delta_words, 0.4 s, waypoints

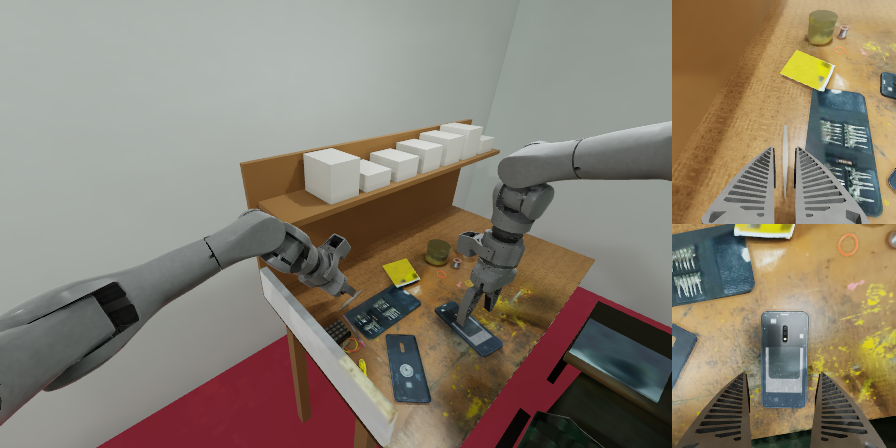R 362 552 493, 0 100 0, 89 0 45, 92. L 36 564 591, 39 79 47, 75 2 -66, 26. Base. Camera 618, 0 50 87, 100 0 0

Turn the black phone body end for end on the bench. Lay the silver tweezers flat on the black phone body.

R right 1 down 7 tipaway 0 open 2 L left 1 away 1 tipaway 0 open 1 B500500500
